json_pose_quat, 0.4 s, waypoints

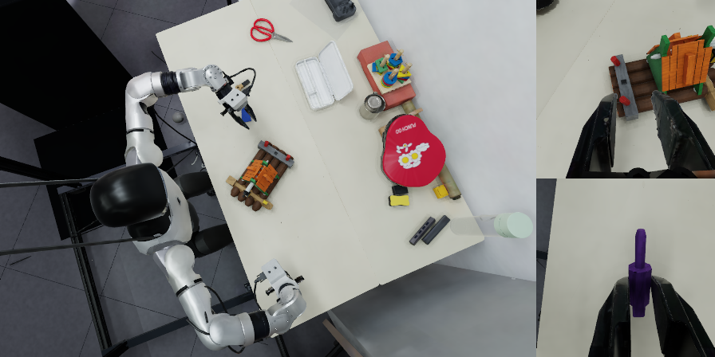R 230 -287 89, -3 33 -94, 97 24 5, 15. L 314 171 186, 33 -78 -53, -93 -37 -5, 28. Camera 240 -160 1040, 7 17 -98, 93 -37 0
{"right": {"position": [0.230, -0.287, 0.089], "rotation": [0.115, -0.606, -0.778, -0.120], "gripper": 0.015}, "left": {"position": [0.314, 0.171, 0.186], "rotation": [0.257, 0.716, -0.501, 0.413], "gripper": 0.028}}

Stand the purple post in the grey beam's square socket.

{"right": {"position": [0.281, -0.155, 0.134], "rotation": [0.250, -0.609, -0.708, -0.256], "gripper": 0.000}, "left": {"position": [0.341, 0.051, 0.241], "rotation": [0.274, 0.649, -0.653, 0.278], "gripper": 0.029}}
